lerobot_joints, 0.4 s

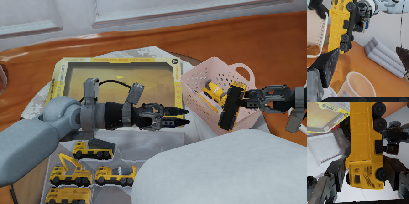R joints -50 -30 -13 112 -68 -4 52, 410 -279 347, 52 79 -31, -67 61 43, 50. L joints -18 -56 70 -82 -103 15 62, 403 -138 344, -36 -93 4, -74 31 60, 78. Camera -49 97 1043, 58 -20 -79, -32 -95 0
{"right_j1.pos": -50.3, "right_j2.pos": -30.4, "right_j3.pos": -12.6, "right_j4.pos": 112.0, "right_j5.pos": -68.1, "right_j6.pos": -4.0, "right_j7.pos": 51.7, "right_grip.pos": 50, "left_j1.pos": -18.4, "left_j2.pos": -56.0, "left_j3.pos": 70.3, "left_j4.pos": -81.7, "left_j5.pos": -103.3, "left_j6.pos": 14.7, "left_j7.pos": 62.2, "left_grip.pos": 77}

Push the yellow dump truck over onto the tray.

{"right_j1.pos": -47.1, "right_j2.pos": -30.9, "right_j3.pos": -18.8, "right_j4.pos": 114.9, "right_j5.pos": -65.8, "right_j6.pos": -9.0, "right_j7.pos": 56.4, "right_grip.pos": 9, "left_j1.pos": -15.1, "left_j2.pos": -61.2, "left_j3.pos": 68.9, "left_j4.pos": -76.1, "left_j5.pos": -102.7, "left_j6.pos": 9.8, "left_j7.pos": 67.1, "left_grip.pos": 77}
